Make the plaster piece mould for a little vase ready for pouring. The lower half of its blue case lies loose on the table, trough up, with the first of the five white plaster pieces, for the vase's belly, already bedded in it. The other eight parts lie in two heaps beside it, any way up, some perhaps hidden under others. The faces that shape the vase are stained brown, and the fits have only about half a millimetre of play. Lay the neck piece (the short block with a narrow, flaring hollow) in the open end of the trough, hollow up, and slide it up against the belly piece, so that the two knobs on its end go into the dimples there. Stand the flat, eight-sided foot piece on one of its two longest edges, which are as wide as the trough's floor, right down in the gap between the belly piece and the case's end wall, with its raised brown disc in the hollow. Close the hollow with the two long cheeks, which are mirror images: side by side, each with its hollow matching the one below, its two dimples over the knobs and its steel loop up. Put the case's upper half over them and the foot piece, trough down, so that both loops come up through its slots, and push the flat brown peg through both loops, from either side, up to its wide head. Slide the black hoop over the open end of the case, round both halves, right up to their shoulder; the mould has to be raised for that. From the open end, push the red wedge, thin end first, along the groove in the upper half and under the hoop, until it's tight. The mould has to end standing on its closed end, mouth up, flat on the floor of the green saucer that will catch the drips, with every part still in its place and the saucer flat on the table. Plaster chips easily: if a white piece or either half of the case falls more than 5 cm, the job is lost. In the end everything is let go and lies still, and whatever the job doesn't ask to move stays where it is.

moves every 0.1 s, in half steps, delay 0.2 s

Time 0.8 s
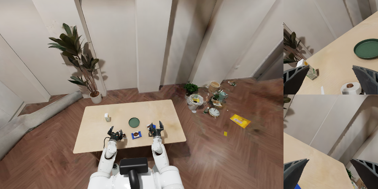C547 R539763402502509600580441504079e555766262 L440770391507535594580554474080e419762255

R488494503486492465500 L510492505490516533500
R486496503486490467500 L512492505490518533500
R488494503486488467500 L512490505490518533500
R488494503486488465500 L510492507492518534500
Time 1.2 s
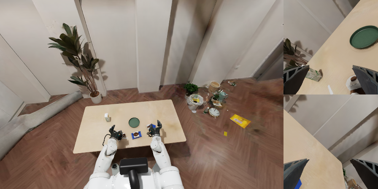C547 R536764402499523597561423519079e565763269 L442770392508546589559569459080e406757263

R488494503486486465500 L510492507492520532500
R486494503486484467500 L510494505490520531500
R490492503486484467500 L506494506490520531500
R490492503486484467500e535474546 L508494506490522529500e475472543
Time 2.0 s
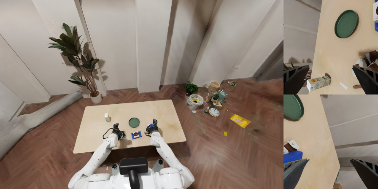C547 R531765402494547588514413547079e581753287 L445770392510563577509577436080e392744281

R492492508488478469500e518472541 L504492506490524527500
R494494506488478469500e512476539 L504494508490526527500
R492496506488478473500 L506494508492526526500
R492498506488476473500 L506494506492526526500
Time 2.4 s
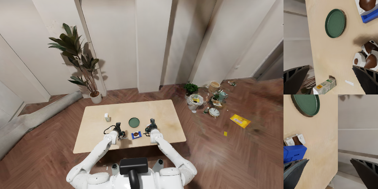C547 R529765402492556582490417555079e585748294 L447769393511570571486572432080e390739288

R492498506488476473500 L506496504490528525500
R492498506488476473500 L504494506491528523500
R492496506487474475500 L504494508491528521500
R492496506489474475500 L508496506491528521500
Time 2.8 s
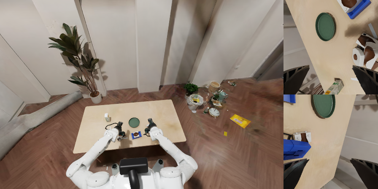C547 R526766402490566574465428559079e587743301 L448769393511576564460562433080e389735294

R492496506489474477500 L508496506491528521500
R490498503487472477500 L508494506491530521500
R494498504489470477500 L506494506491530519500
R492498504489470479500 L508494506491530517500
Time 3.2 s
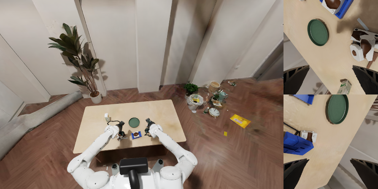C547 R524766402487575564438443554079e587738308 L450769394512583554434547441080e390730301

R492500504489470481500 L508496506491532517500e502468530
R490498505489470481500e502464532 L506496506491532517500e502464532
R490498505489470483500e502460532 L502494506491532517500
R496494508491468481500 L506494506491532516500
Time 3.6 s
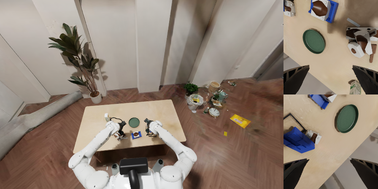C547 R521767402484582555422455544079e586734313 L451768395513588546419536454080e392727306

R496496506491468483500 L508496506491532514500
R490500503489468485500 L506496504491532514500e506464528
R490500503491468487500 L502496504496518508500e499462520
R490498505491466489500e496460528 L498496506500506504500
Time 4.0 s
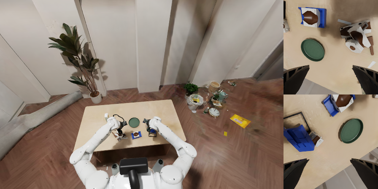C547 R519767402482588543408469524079e586727319 L453768395514592536406524474080e393722311

R490500503491466489500e498456528
R496494508493466488500
R498494506496480494500 Le496484504
R500496506 Le496484504
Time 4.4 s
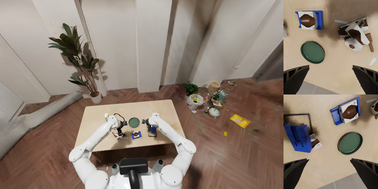C547 R517768402479592533403477504079e585723323 L453768395513592536406523476080e393718312

L496498502
hold
hold
hold
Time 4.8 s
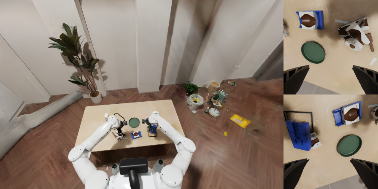C547 R517767403479592532403477502079e584722324 L453768395513592536406523476080e392717313

hold
hold
hold
hold
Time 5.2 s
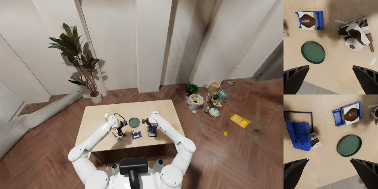C547 R517767403479592532403477502079e584722324 L453768395513592536406523476080e392717312

hold
L488520497500512506495
L476540497497526512495
L468554492497532516500
L470554492497534514500
L471556490495534514500
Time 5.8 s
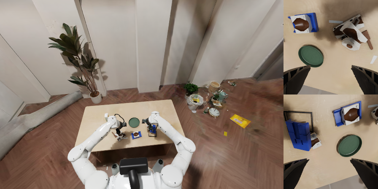C547 R517767403479592532403477502079e584722324 L449773395512593534402516491076e392717312

L468556492495534514500
L480536493498520508500e494486500
L482532493498516508500e494480502
L478528499499522510500
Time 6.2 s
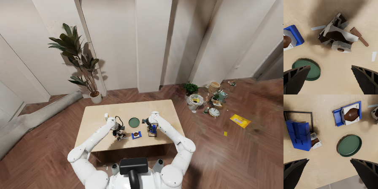C547 R517767403479592532403477502079e584722324 L445783394512595529401509512076e391718310

L480532497498520508500
L488522495498510504500
L492520494498510504500e498476508
L492518496498512504500e497470510
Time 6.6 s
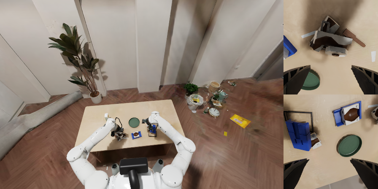C547 R517767403479592532403477502079e584722324 L441788394511596527403504524076e390716311

L484514501500510508500
L488512499500508506500
L494514498498510504500
L492514498498510502500e501474510
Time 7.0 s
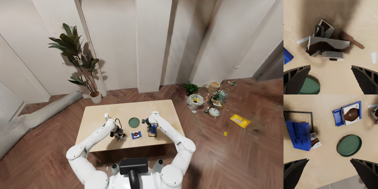C547 R517767403479592532403477502079e584722324 L439791393510596525405501532076e390712312

L492514498500510502500e501468512
L488506501500506504500
L494502502
hold
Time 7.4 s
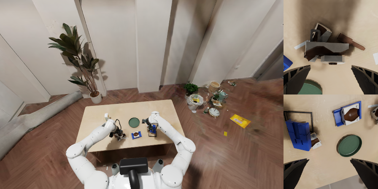C547 R517767403479592532403477502079e584722324 L438794392510597524407501537076e390709313

hold
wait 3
L502516504
L504530508502500502500
L504536506
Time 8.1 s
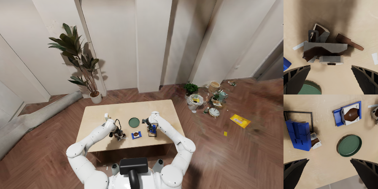C547 R517767403479592532403477502079e584722324 L438794394510596524407500537076e391709314

L502524500e509482515
L500518502e509476517
L496514506
L500516506
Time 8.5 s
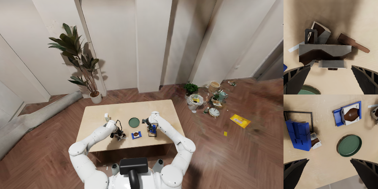C547 R517767403479592532403477502079e584722324 L439800394509597524407500537075e393709316

L502516504
L500512500e509484511
L500512500e509480513
L498510506
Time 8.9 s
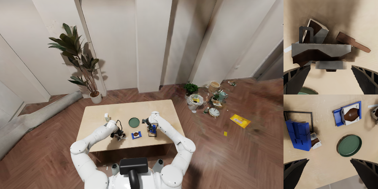C547 R517767403479592532403477502079e584722324 L440803395510596524407500537075e394708318

L500512504
L500508500
L500506498
hold
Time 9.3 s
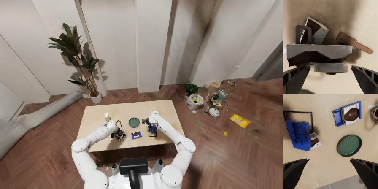C547 R517767403479592532403477502079e584722324 L439804396509596525407499537075e395706319

hold
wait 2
L500502498500502500460
L500500500500502500460
L500500500500500500460
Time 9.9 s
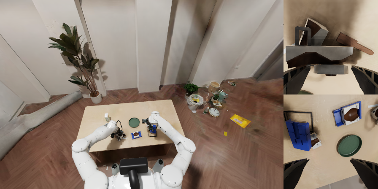C547 R517767403479592532403477502079e584722324 L439804396509596525407499538062e396706319

L500500500500500500460
L500500500500500500460
L500500500500500500460
hold
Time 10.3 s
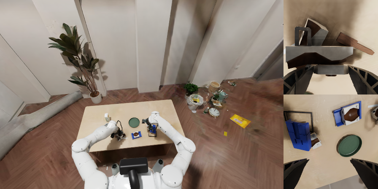C547 R517767403479592532403477502079e584722324 L439804396509596525407499538060e396706319

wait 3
L502476494496496498490
L505452490492490496490
L513442487486482491490
L517448479483476489490
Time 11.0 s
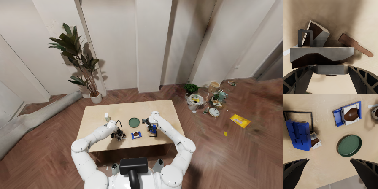C547 R517767403479592532403477502079e584722324 L439801394510597521406502534060e395705319

L517456475481474491490e504460508
L516458475481474491490e507452510
L511460479480474493490
L511464477478474495490
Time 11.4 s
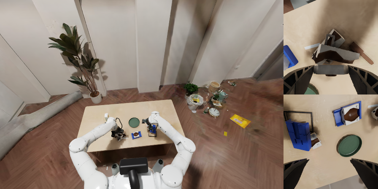C547 R517767403479592532403477502079e584722324 L444791387515599507402515512060e395698320

L513468477478474495490
L513468477478474495490
L512476475476472497490
L511482477476472499490
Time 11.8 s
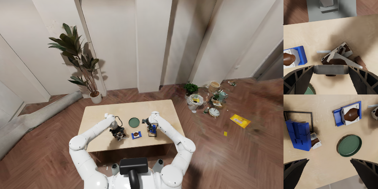C547 R517767403479592532403477502079e584722324 L447786381520598494402519492060e397694321

L512496475476474501490
L512506475478474501490
L512524473476474501490
L512536471474474500490
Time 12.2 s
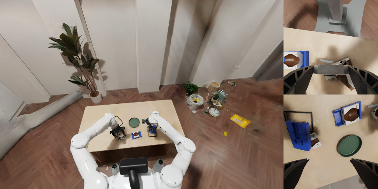C547 R517767403479592532403477502079e584722324 L450785375523595481406517469060e400692324

L512544471474476502490
L509540477480480503490
L507534482484484503490
L503520488490492501490
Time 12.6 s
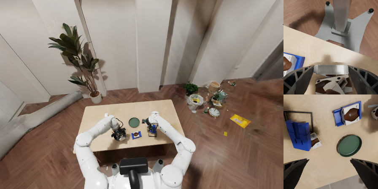C547 R517767403479592532403477502079e584722324 L452792370527591469413509452060e404695326

L502516492492494502490
L505516490492492502490
L505518490492492502490
L503514490492494502490
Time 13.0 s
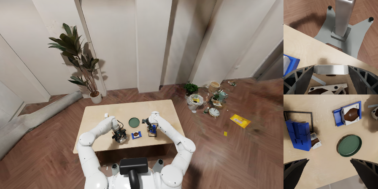C547 R517767403479592532403477502079e584722324 L453796368528589465416505446060e406698328

L502514492492494502490
L504514492492492502490
L504514492494492502490
L502510494
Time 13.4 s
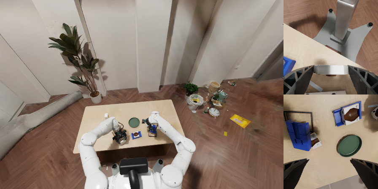C547 R517767403479592532403477502079e584722324 L454799366529588461419500441060e407701329

L500504498
hold
hold
hold
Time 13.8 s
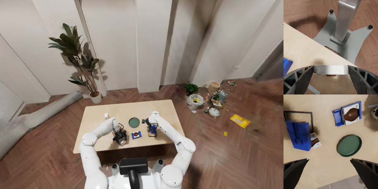C547 R517767403479592532403477502079e584722324 L454800365529587461420500440060e408702329

hold
L502506500
L502512500500500498490
L502514500
L500510502
L500510502
L500512502
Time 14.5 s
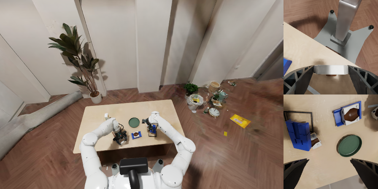C547 R517767403479592532403477502079e584722324 L454802366530587461420500440060e409703329

L500508500
hold
L500500500
hold
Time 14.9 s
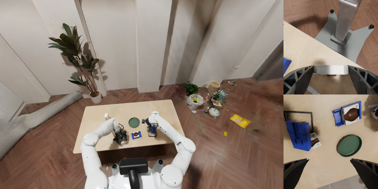C547 R517767403479592532403477502079e584722324 L455803366530587461420501440060e409704329

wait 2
R519514491488510497500 L500500500500500500514
R537528482478518493500 L500500500500500500512
R549536481475522490500 L491478510500500500510
R551536479475524490500e506468508 L485454521500498502500
R553538479475524488500e507462510 L486450525502484508500
